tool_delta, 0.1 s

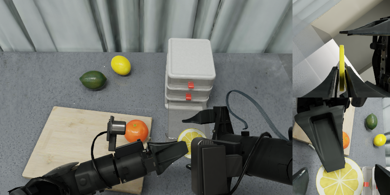R 85 413 219, -56 66 50, -5 -63 78, 74. L 66 428 218, 95 -9 29, 10 -80 -59, 5. Camera 653, 0 78 62, 100 0 0

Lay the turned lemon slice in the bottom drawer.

R496498503500499499501 L500500500500500500496
